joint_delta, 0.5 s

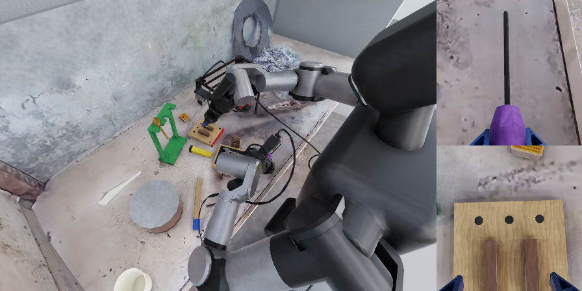R joints -74 -30 50 -82 -46 81 -42, 538 -21 102, 50 11 -86, 22 -98 0, 56. L joints -30 40 -42 -128 -116 -66 -63, 235 -60 64, -3 -73 -69, -100 4 0, 22. Camera 106 382 750, 38 -43 -82, -74 -67 0

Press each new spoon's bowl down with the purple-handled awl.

R500500500500500500500499 L492503508489506490486478
